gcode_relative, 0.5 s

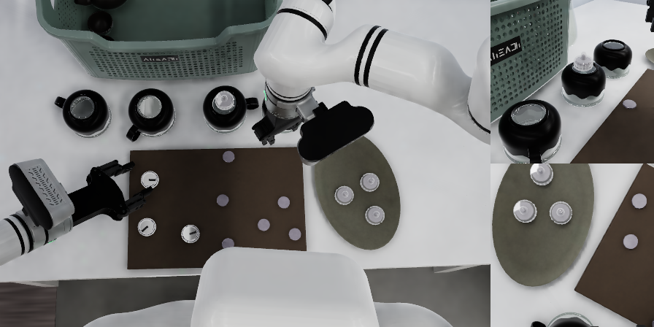R 344 -44 123, 0 0 -100, -49 87 0, 34. L 290 191 51, 47 -67 -57, -82 -57 -1, 40. Camera 71 21 1014, 24 -1 -97, -4 -100 0

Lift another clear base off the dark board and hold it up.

T1 G91 G1 X0.0 Y0.0 Z0.0 A0.0 B0.0 C0.0 S34.1
T2 G91 G1 X0.6 Y-1.3 Z-0.4 A0.0 B0.0 C0.0 S40.5
